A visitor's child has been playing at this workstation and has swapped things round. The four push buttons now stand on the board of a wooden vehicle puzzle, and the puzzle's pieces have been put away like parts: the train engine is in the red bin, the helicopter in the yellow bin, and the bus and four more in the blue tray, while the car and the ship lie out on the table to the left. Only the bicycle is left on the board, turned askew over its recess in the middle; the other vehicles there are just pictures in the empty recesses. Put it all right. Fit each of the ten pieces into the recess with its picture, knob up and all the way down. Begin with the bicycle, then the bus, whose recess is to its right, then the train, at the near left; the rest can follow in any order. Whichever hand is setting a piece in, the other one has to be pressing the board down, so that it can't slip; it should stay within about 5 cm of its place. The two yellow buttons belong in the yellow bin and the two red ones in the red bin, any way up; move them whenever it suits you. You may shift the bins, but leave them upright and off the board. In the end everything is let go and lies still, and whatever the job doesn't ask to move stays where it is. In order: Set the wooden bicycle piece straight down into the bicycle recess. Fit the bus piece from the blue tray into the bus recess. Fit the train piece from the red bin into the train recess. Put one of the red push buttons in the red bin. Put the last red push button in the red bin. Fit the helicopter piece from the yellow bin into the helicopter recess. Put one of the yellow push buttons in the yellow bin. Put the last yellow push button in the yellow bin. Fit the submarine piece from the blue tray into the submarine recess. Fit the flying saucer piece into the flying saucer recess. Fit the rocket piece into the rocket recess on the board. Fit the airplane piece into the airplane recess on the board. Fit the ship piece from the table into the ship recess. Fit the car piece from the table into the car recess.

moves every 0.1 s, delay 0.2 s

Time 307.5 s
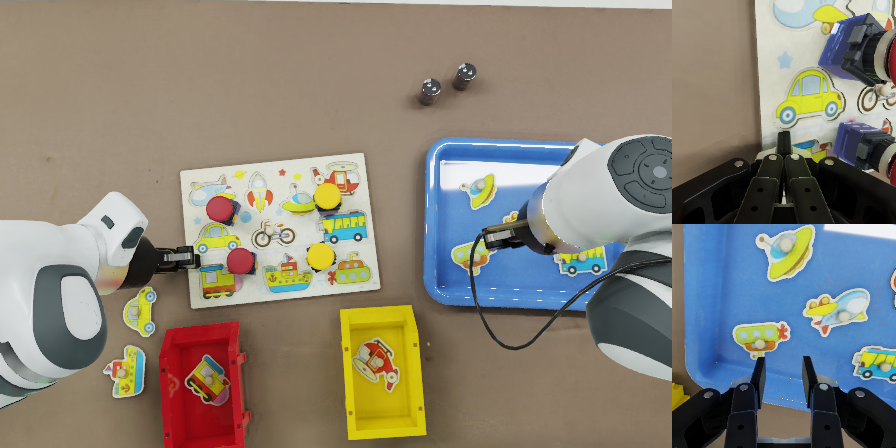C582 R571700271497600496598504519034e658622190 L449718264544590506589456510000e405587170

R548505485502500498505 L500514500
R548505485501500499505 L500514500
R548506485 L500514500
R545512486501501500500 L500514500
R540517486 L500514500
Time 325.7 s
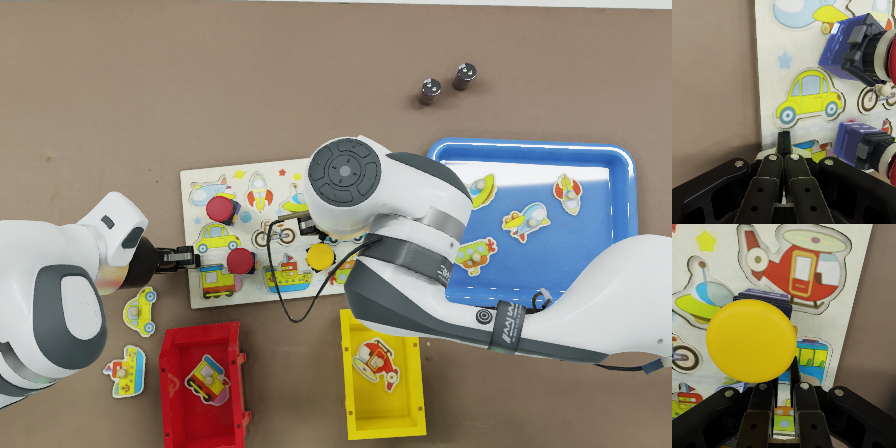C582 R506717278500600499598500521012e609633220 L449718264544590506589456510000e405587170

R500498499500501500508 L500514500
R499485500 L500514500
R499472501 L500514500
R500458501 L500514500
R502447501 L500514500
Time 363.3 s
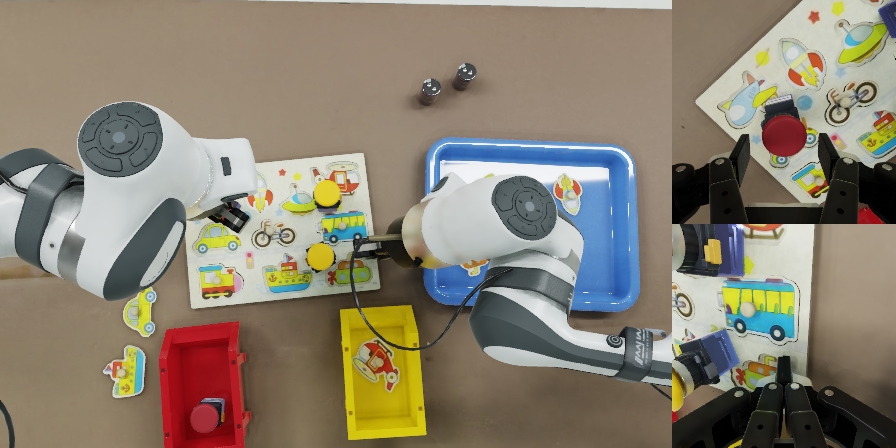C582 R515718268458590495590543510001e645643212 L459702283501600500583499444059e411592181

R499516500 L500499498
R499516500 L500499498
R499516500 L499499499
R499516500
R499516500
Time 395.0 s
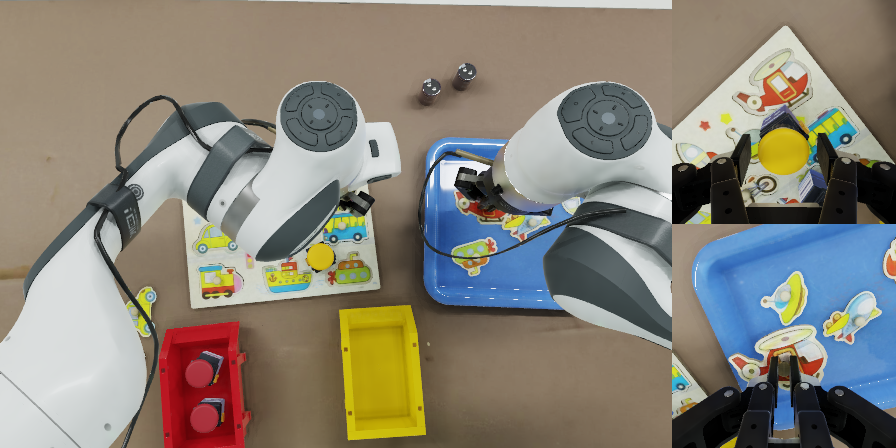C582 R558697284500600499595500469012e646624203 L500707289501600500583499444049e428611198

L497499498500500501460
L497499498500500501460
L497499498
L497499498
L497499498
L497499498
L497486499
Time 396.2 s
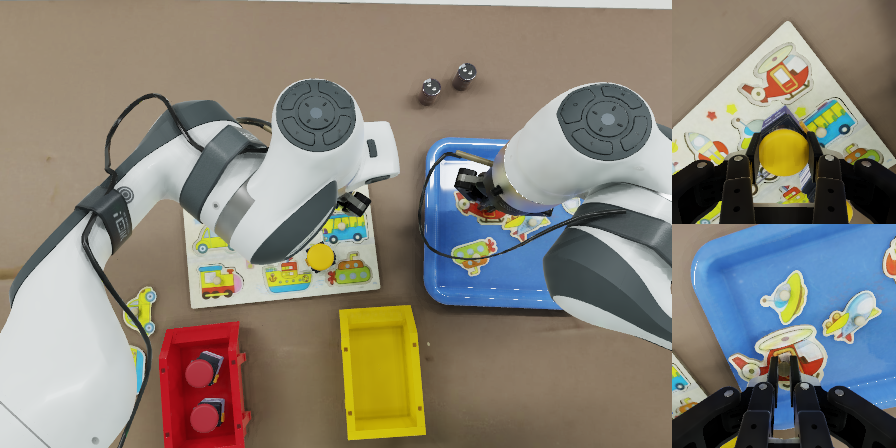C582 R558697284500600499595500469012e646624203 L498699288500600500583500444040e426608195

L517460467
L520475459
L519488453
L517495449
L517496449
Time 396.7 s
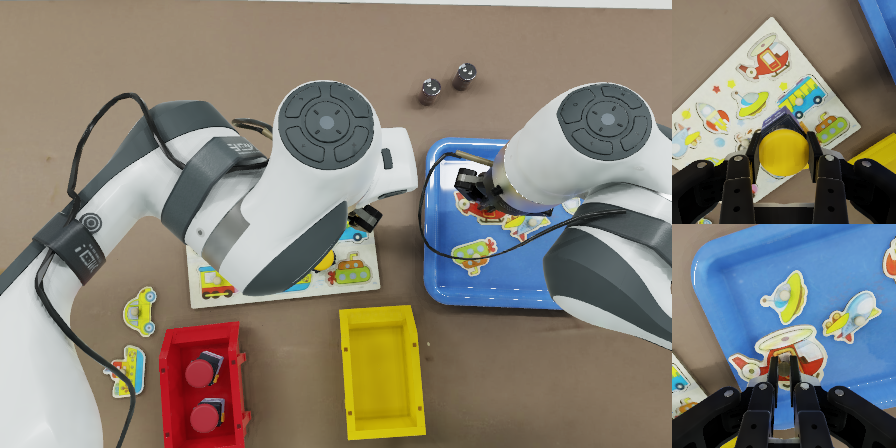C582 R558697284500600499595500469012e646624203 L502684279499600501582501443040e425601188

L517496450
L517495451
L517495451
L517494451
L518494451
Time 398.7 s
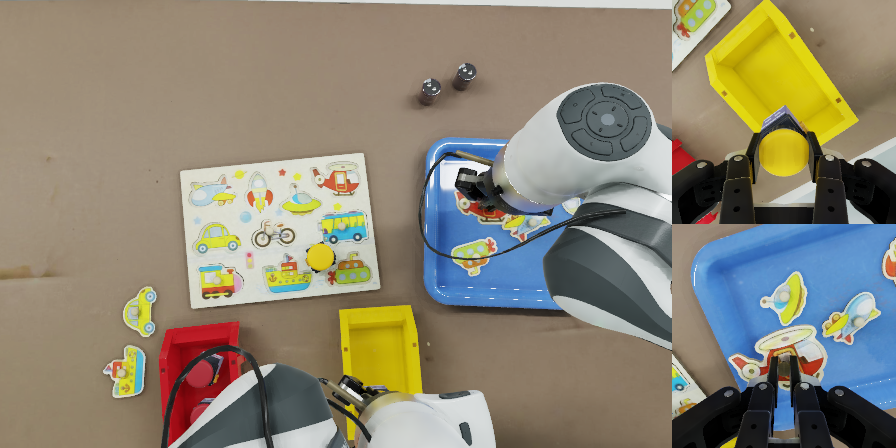C582 R558697284500600499595500469012e646624203 L518686215498600500582502443040e418586160

L512493497500500497490
L512499497500500497490
L512506497500500497490
L511513497
L510518497
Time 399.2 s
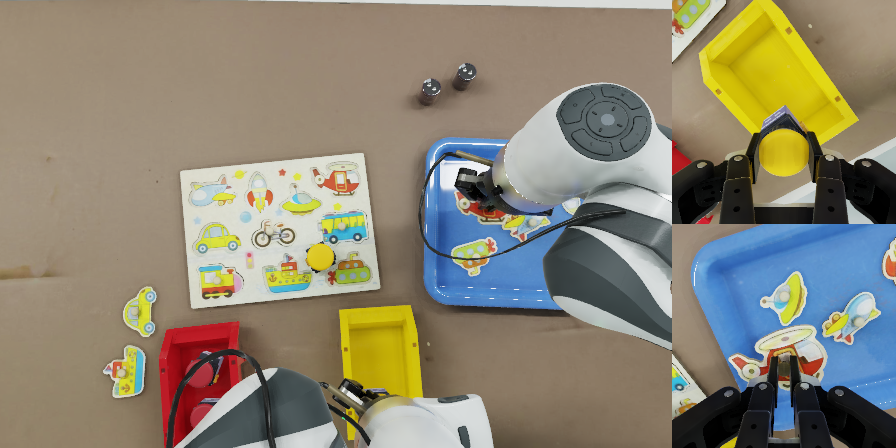C582 R558697284500600499595500469012e646624203 L518688215498600501582502443040e418586160

L510521498
L511523499
L512524500
L512525501
L513525502
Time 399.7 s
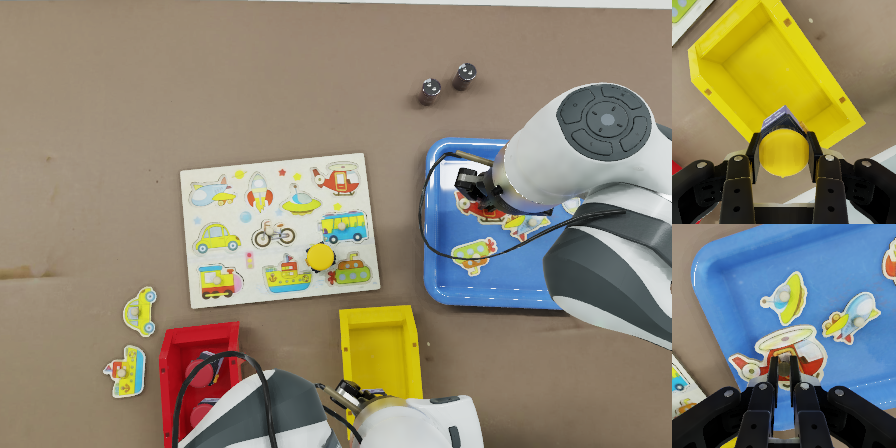C582 R558697284500600499595500469012e646624203 L517694213499600500582501443040e419587160

L512522503
L512518504
L512512505
L511506505
L511503505
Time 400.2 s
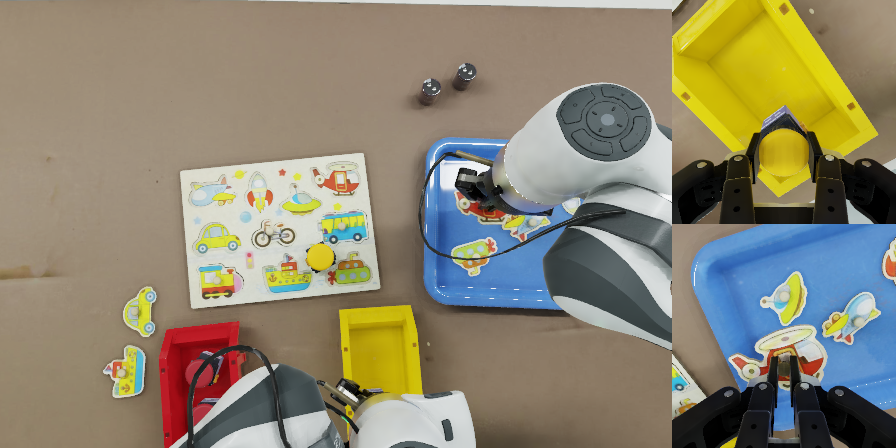C582 R558697284500600499595500469012e646624203 L518701213500600499583499444040e421588162

L511502505
L511502505
L511502505
L511505504
L509507503
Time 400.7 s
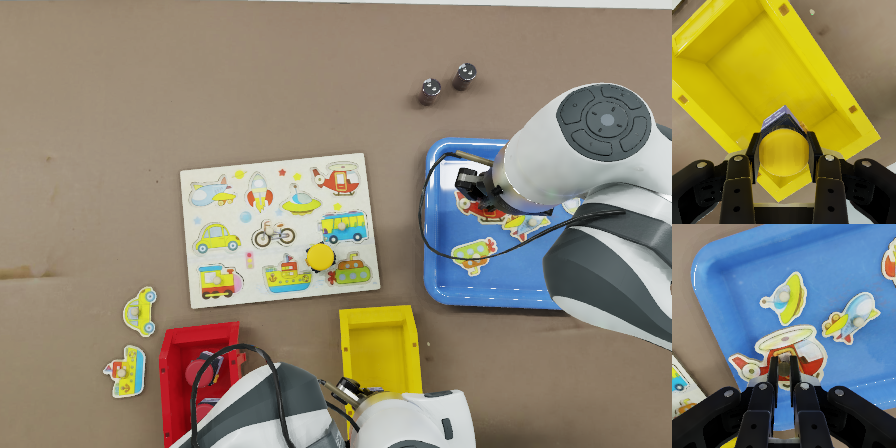C582 R558697284500600499595500469012e646624203 L518702213500600500583500444040e421588163

L507509503
L505509503
L504508503
L504508503
L503505503
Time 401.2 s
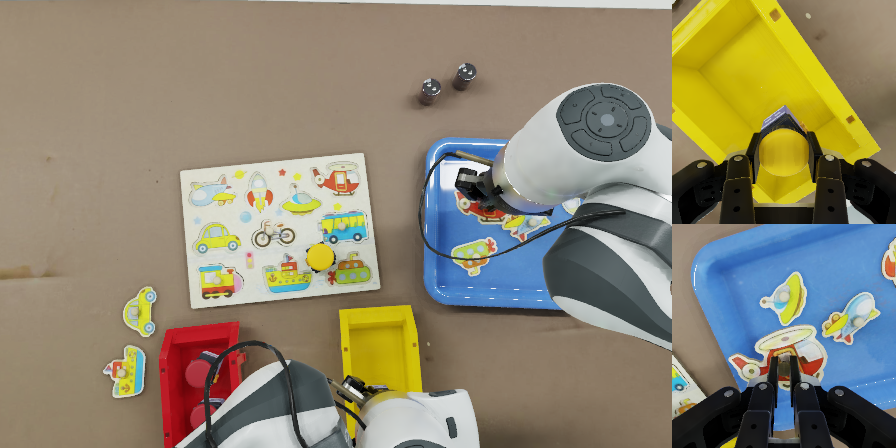C582 R558697284500600499595500469012e646624203 L520705213500600500582500443040e423589165

L503503502
L502501502
L502500502
L502499502
L502499502
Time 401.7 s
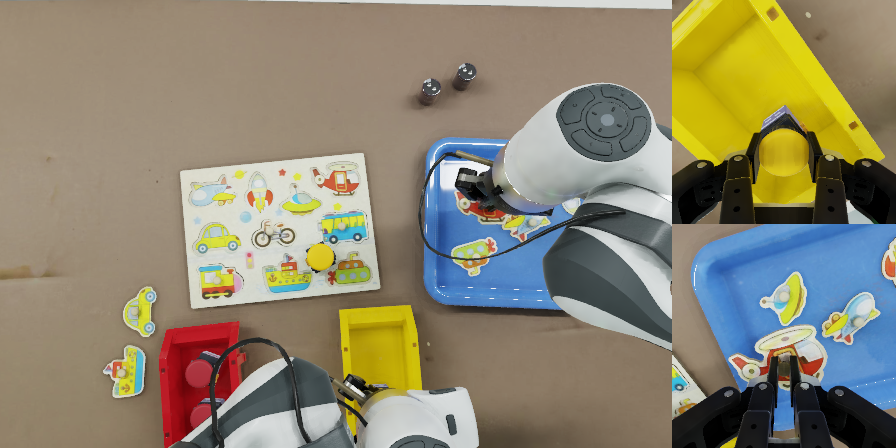C582 R558697284500600499595500469012e646624203 L520706213500600500582500443040e424589166

L502499502
L502499502
L501500502
hold
hold
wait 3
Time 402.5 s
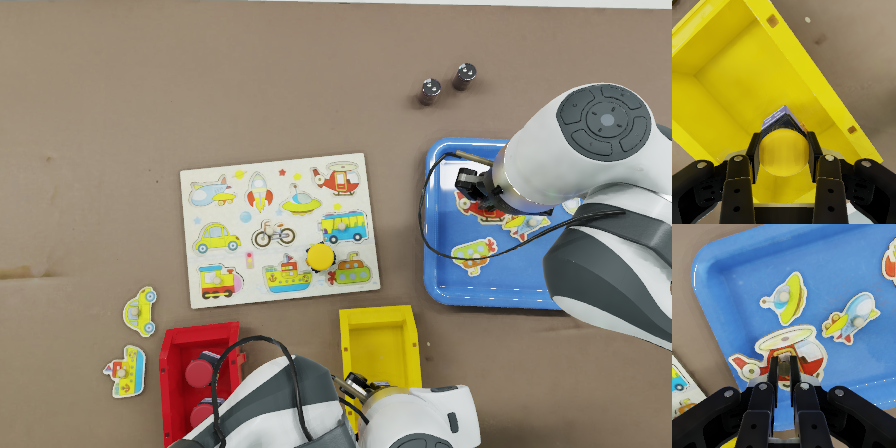C582 R558697284500600499595500469012e646624203 L521706214500600500582500443040e424590166

hold
L499499500500500500514
L499499500500500500514
L499499500500500500514
L499500499500500500508
L499500499
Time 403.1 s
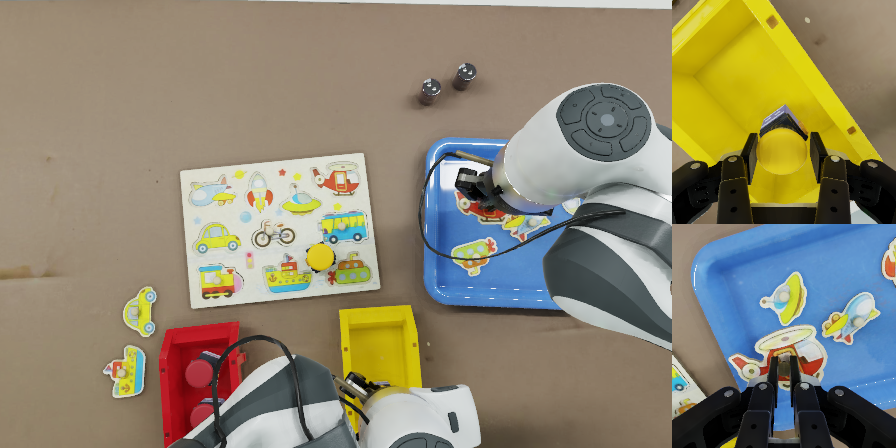C582 R558697284500600499595500469012e646624203 L521706214501600500582500443054e424590166

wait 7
L499499499
L499488499
L499476499
L498462503
L496451506
L491457516
L486469525
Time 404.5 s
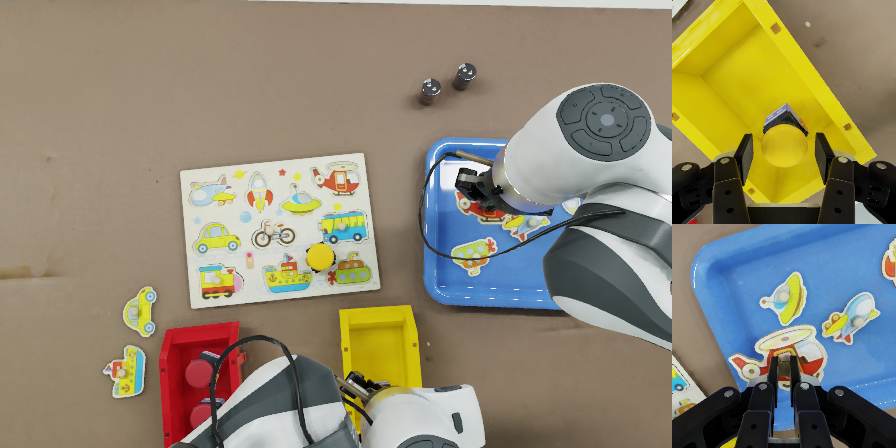C582 R559697284500600499595500469012e646624203 L521702215499600501583501444054e423589165

L482483533498501498500
L480493538497501498500
L481497538496501498500
L482497538496502498500
L485498537496502498505
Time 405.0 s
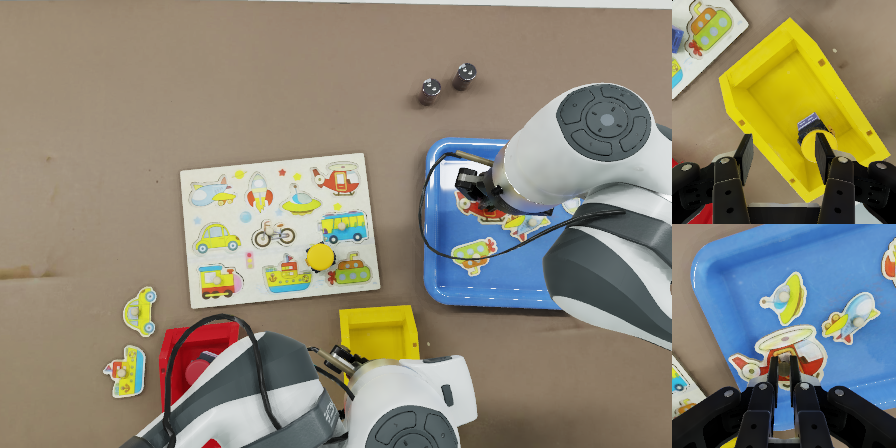C582 R559697284500600499595500469012e646624203 L514693228499600503584503445054e420588164

L487499538497502498505
L489500539497502498506
L490501539496502498500
L489502540496502498500
L489502542496502498500
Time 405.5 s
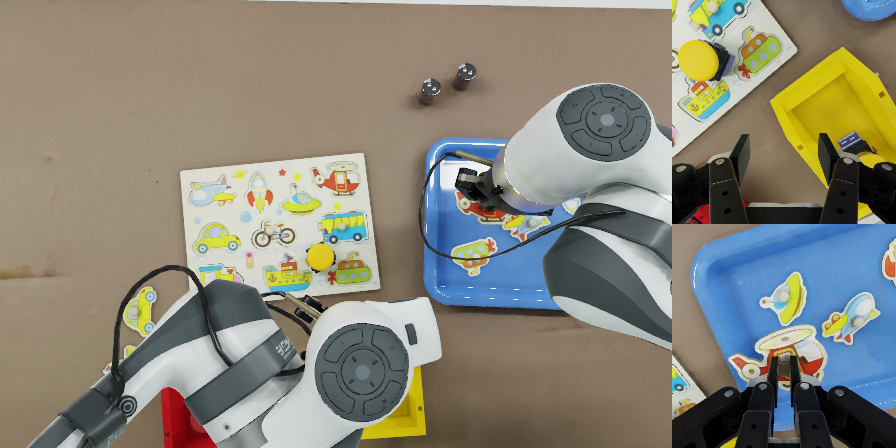C582 R559697284500600499595500469012e646624203 L506692242499600503584503445060e419589168

L489503542497502498500
L490503541497503498500
L495503530497503498500
L497507525497503498500
L499511521497502498500
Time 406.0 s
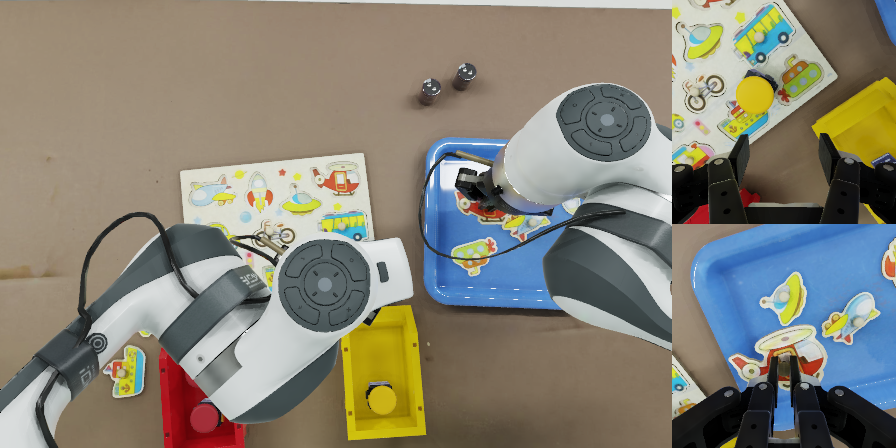C582 R559697284500600499595500469012e646624203 L499692256499600502584502445060e419591173

L498513520498502498500
L499512518498502498500
L501513514498503498500
L503512512499503498500
L504512510499503498500
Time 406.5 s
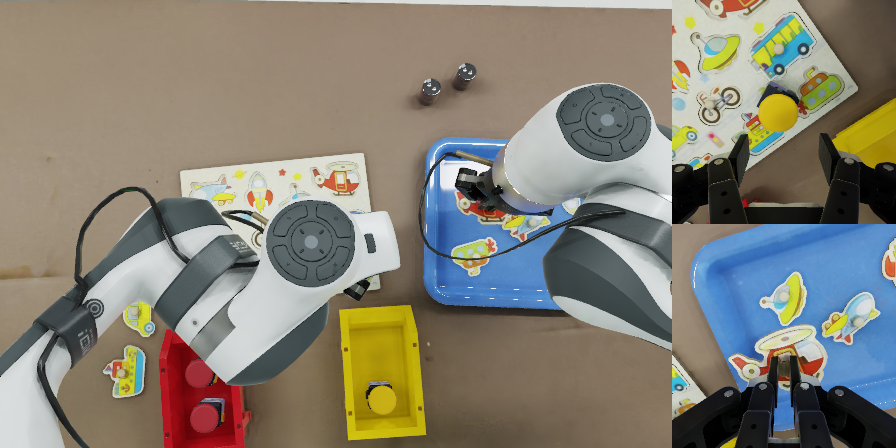C582 R559697284500600499595500469012e646624203 L497696261498600501584502446060e420593177

L504511509500503497500
L504511510500503497500
L503511510500502497500
L502511509500502498500
L502508508500502498500
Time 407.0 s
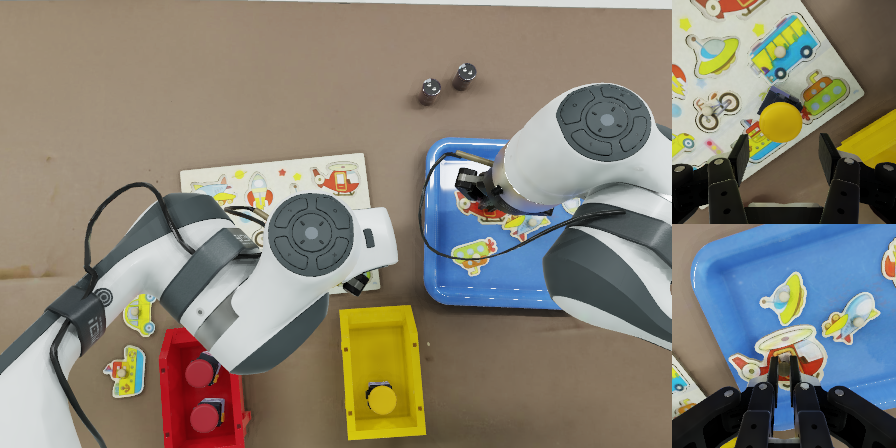C582 R559697284500600499595500469012e646624203 L497699262499600500584501445060e421594179

L503506507500502498500
L503503507500503498500
L503502507501503498500
L503502507501503498500
L503502507501502498500
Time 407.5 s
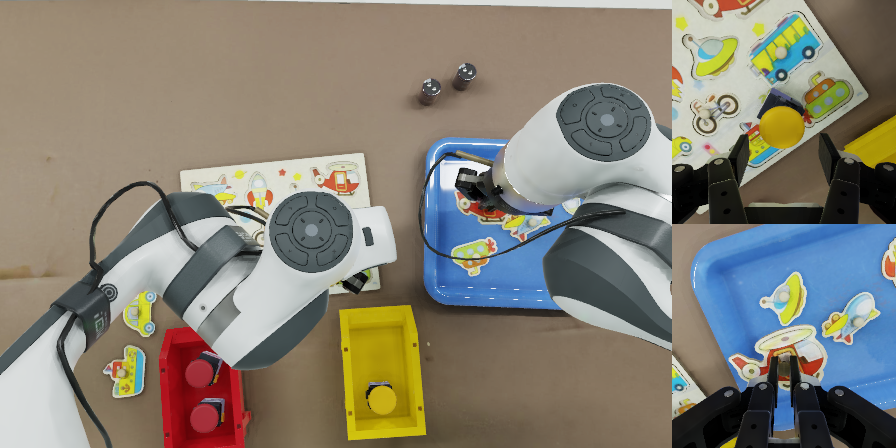C582 R559697284500600499595500469012e646624203 L497701262498600500584501446060e421595180

L502502506
L501502504
L501501503
hold
L502499500
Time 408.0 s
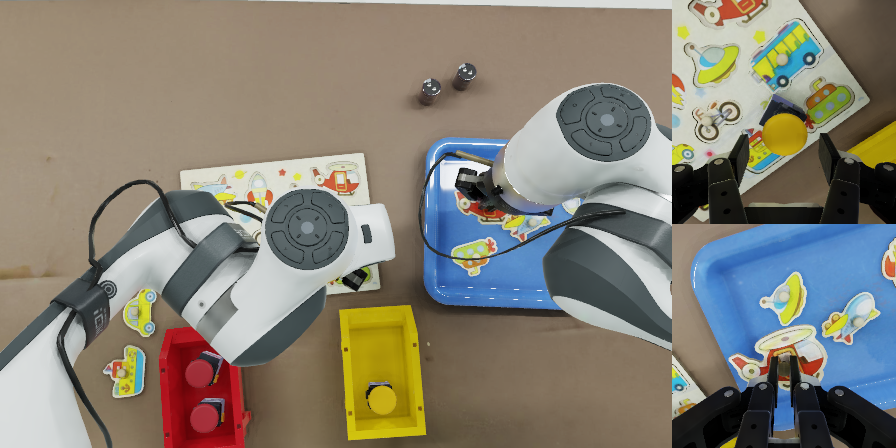C582 R559697284500600499595500469012e646624203 L497702264500600501583500444060e421595181

L502499499
L502499498
L501500498
hold
hold
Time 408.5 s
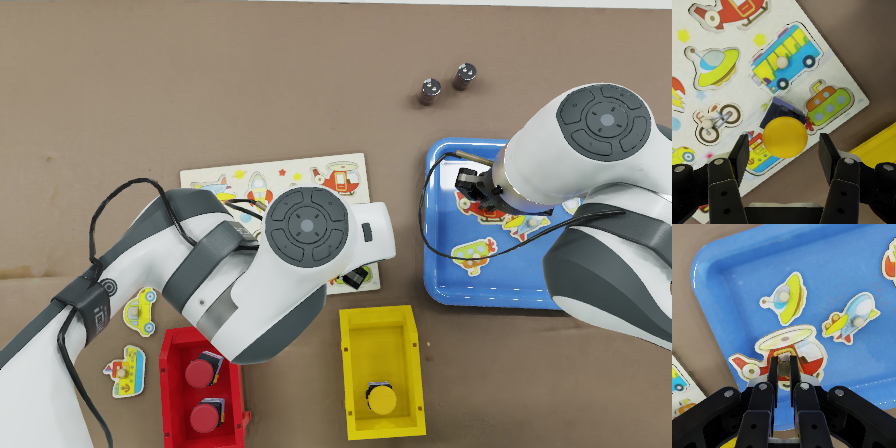C582 R559697284500600499595500469012e646624203 L498702265500600501583500444060e421595181

hold
L500503499
L500507499
L500510499
L500512499
L500512500
L500512500
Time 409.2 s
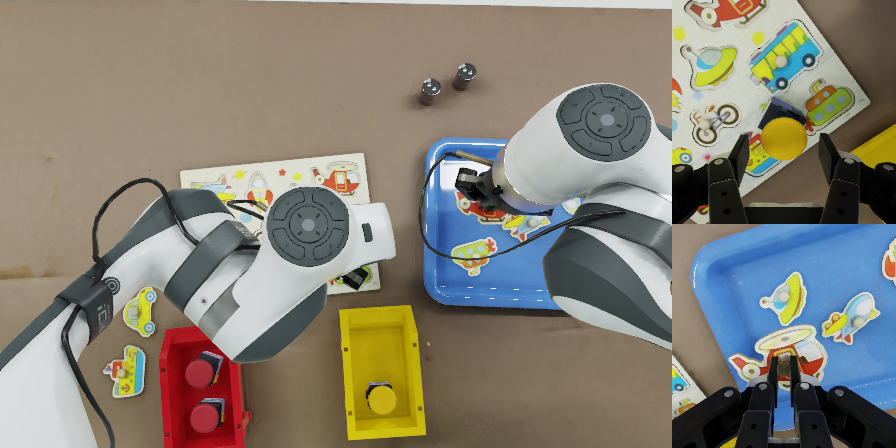C582 R559697284500600499595500469012e646624203 L498703264500600500583500444060e422596182

L499508499
L499505499
L498502499
L498501499
L498500499501500500460
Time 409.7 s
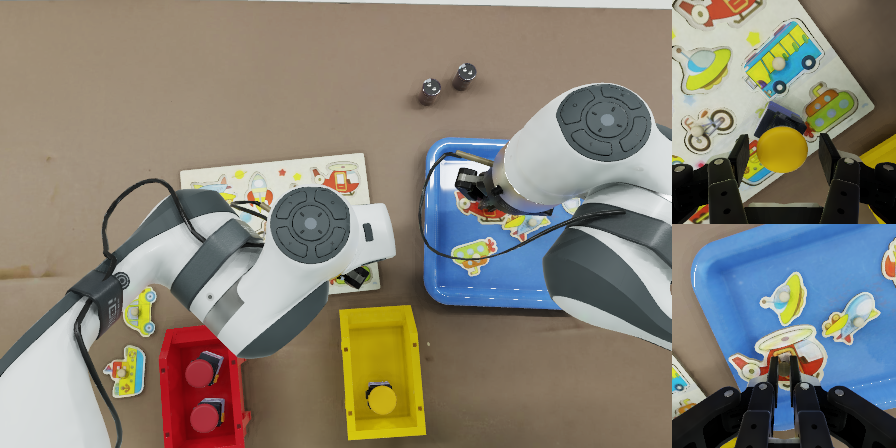C582 R558697284500600499595500469012e646624203 L498707265500600499583499444060e422597183

L498500499501500500460
L498500499501500500460
L497500498500500500460
L497500498500500500460
L497500498500500500460
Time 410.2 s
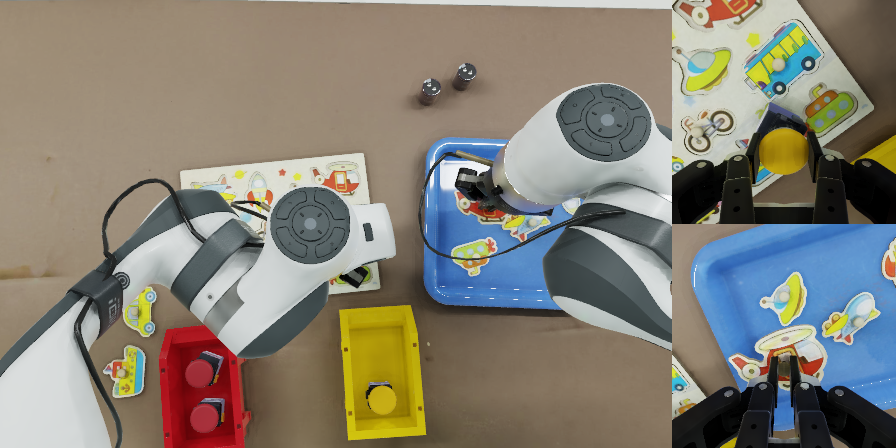C582 R558697284500600499595500469012e646624203 L498707265501600500583499444040e422597183

L497500498500500500460
L497500498
L497500498
L497500498
L497500499
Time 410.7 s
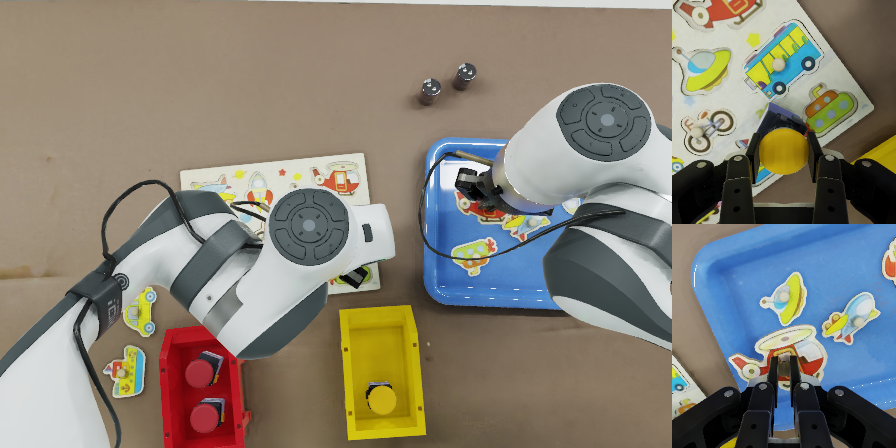C582 R558697284500600499595500469012e646624203 L498707265501600500583499444040e422596183

L498488499
L498475499
L502460493
L507447488
L515444480
L522447473
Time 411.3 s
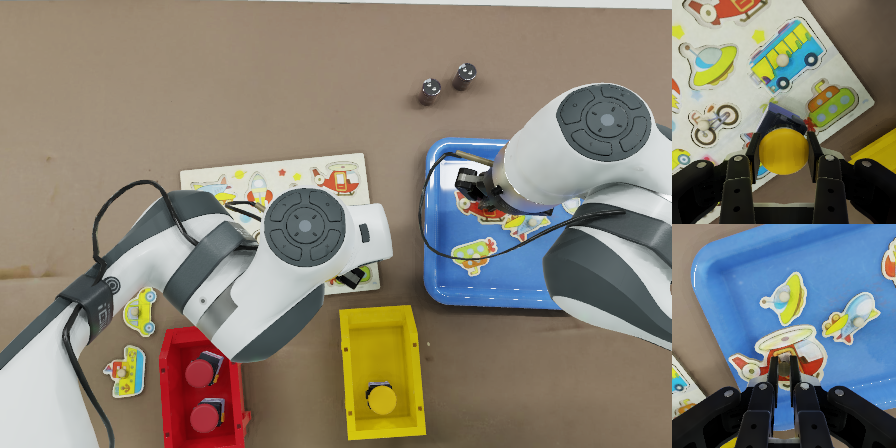C582 R558697284500600499595500469012e646624203 L497703264500600500583500444040e421595181

L526455468
L529462465
L531471462
L532477460
L532484458
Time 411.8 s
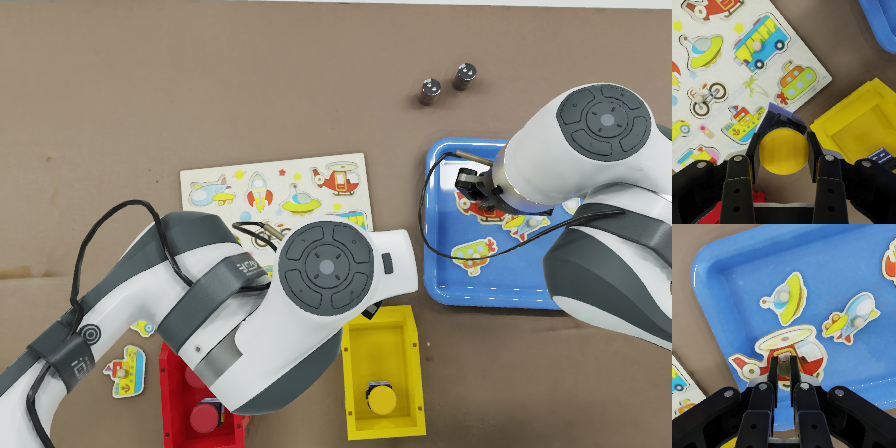C582 R559697284500600499595500469012e646624203 L503687253500600501581501442040e419591173

L531488456
L528491458
L525491460
L522491466
L519491470
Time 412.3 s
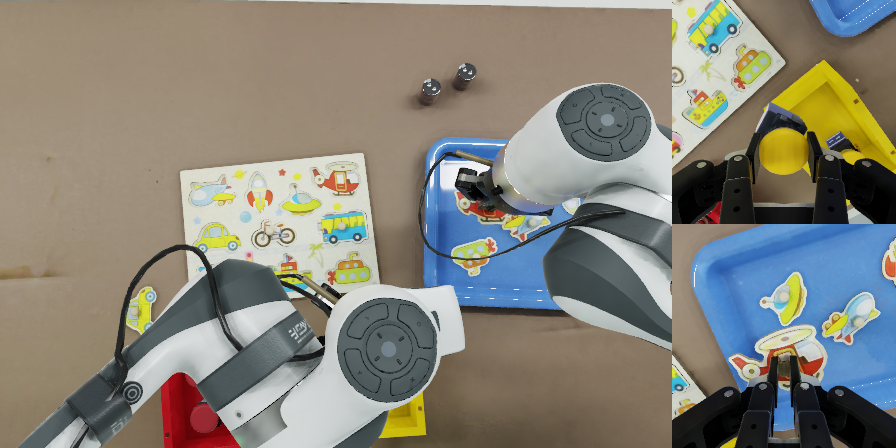C582 R559697284500600499595500469012e646624203 L513685240500600501581501442040e420590169

L516497476
L514503481
L511502487
L509499493
L509495496
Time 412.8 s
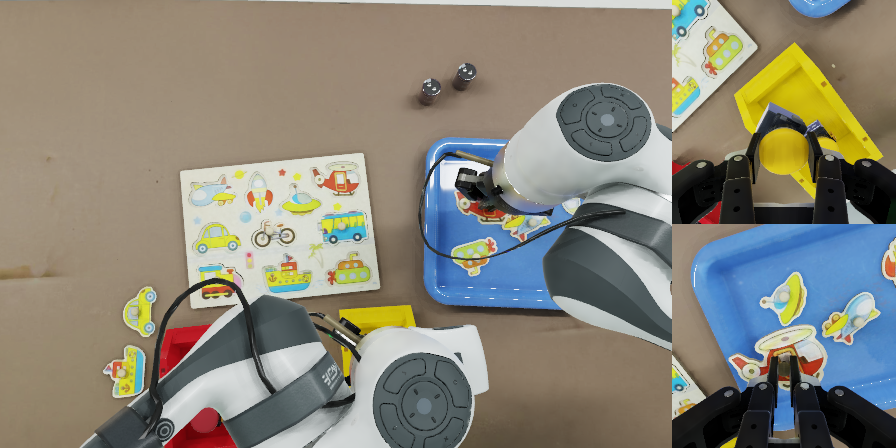C582 R558697284500600499595500469012e646624203 L517686231499600500581501442040e421589167

L509493498
L509499498
L509505498
L508512498
L507518498
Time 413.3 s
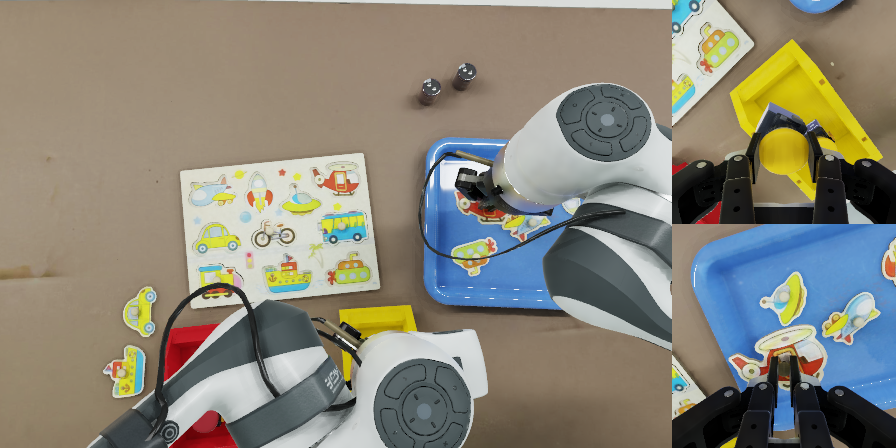C582 R558697284500600499595500469012e646624203 L518688230500600500582500443040e421589167

L508521498
L508522500
L509523501
L509524502
L509523503
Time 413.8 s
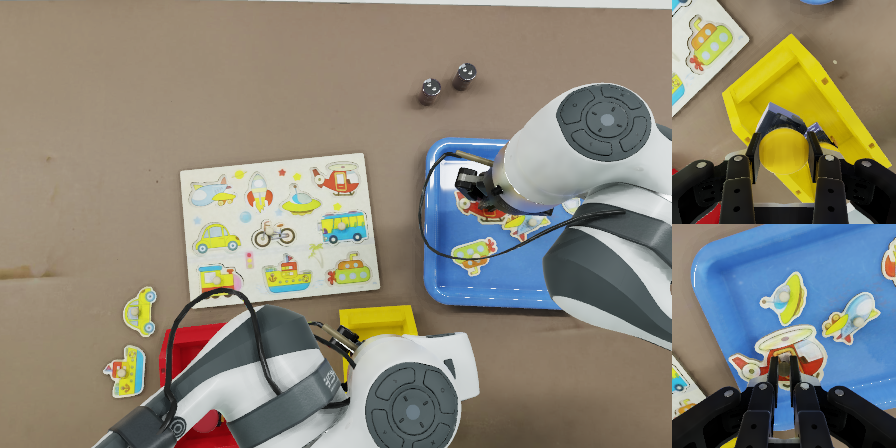C582 R558697284500600499595500469012e646624203 L517695229500600500582500443040e422590168

L509521504
L508516505
L508510506
L507505506
L507502506
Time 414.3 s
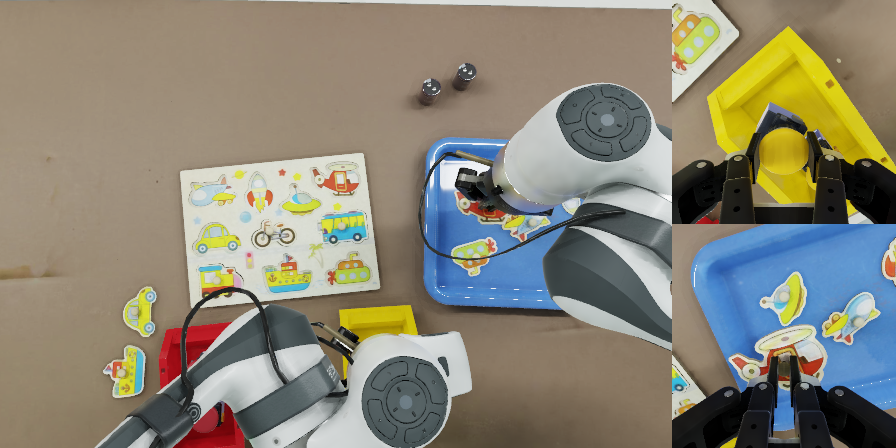C582 R558697284500600499595500469012e646624203 L518701228501600498582498443040e423591170

L507501507
L507501507
L507501506
L507504505
L507506504
L506508504
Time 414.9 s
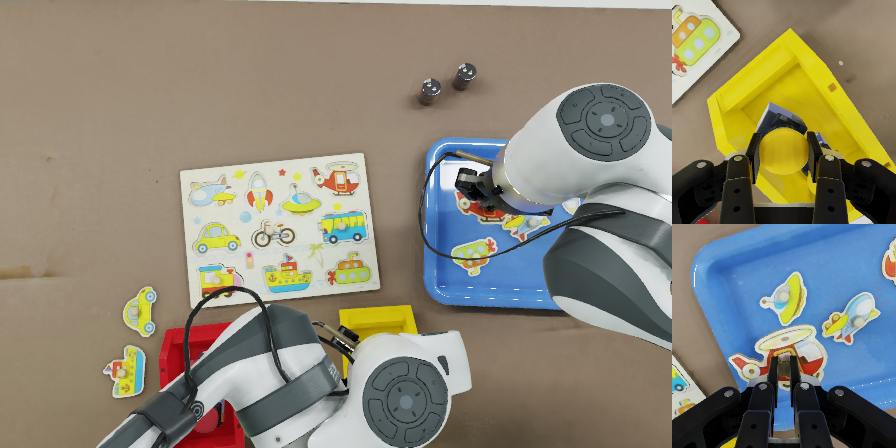C582 R558697284500600499595500469012e646624203 L518702229501600499583499444040e424591170

L505509503
L504509503
L504509503
L503506502
L503503502
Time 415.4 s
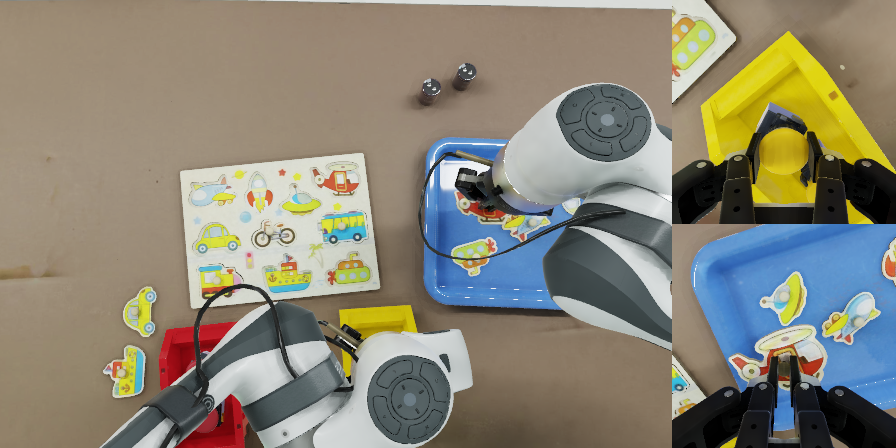C582 R558697284500600499595500469012e646624203 L519706229501600500583499444040e425592171

L502500502
L502499502
L502499502
L502499502
L502499502
L502499501
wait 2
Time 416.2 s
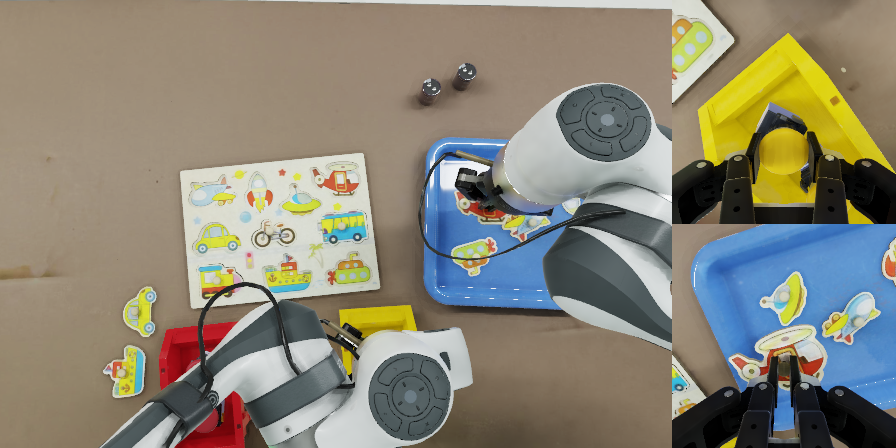C582 R558697284500600499595500469012e646624203 L519706230501600500583499444040e426593172

hold
hold
hold
hold
hold
